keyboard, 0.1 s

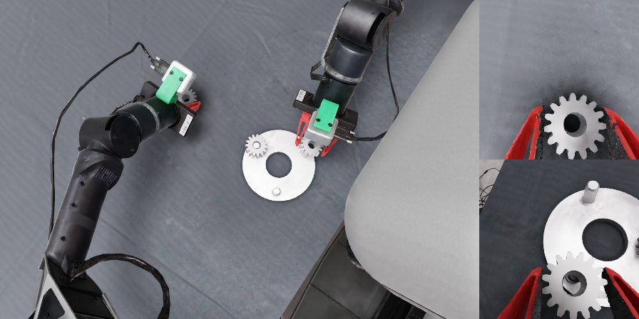R 132 731 180, -26 74 -62, -92 1 39, 42. L -104 762 274, 38 76 53, 81 0 -58, 42. Camera 784, 0 98 20, 100 0 0

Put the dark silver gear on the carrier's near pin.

R> a1 f1 x10 L> x9
